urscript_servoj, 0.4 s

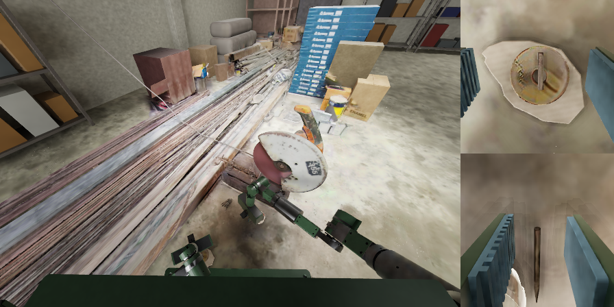R joints 138 -97 -145 -39 35 78 -86, 536 -72 34, 0 0 -100, 82 57 0, 27. L joints -74 -90 150 -111 34 99 -78, 356 188 126, 30 14 -94, 44 -90 0, 59. Torso joints 194. Base. Camera 141 -2 939, 72 3 -70, 2 -100 -3
servoj([2.4076, -1.6911, -2.5265, -0.6872, 0.6092, 1.3687, -1.5072]) # right
rq_move(174) # right
servoj([-1.2946, -1.5754, 2.6145, -1.9388, 0.5869, 1.7303, -1.3644]) # left
rq_move(80) # left
set_torso([0.194])
set_base([0.000, 0.000, 0.0000])

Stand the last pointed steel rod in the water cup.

servoj([2.4046, -1.7136, -2.5334, -0.6028, 0.6089, 1.3065, -1.5321]) # right
rq_move(183) # right
rq_move(77) # left
set_base([0.000, 0.000, -0.0003])
